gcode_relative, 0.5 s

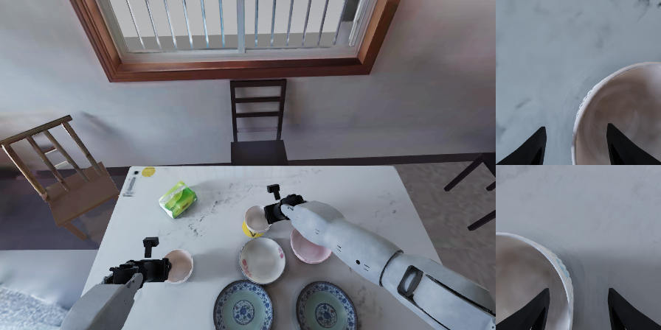R 624 -37 49, 35 26 -90, 34 -93 -14, 51. L 421 362 47, 41 -15 -90, -3 -99 15, 51. Base. Camera 157 60 941, 63 0 -78, 0 -100 0

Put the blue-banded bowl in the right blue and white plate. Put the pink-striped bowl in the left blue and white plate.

T1 G91 G1 X-0.1 Y3.0 Z0.3 A0.2 B-0.1 C0.1 S51.5
T2 G91 G1 X2.9 Y1.0 Z2.0 A0.1 B-0.2 C0.0 S51.3
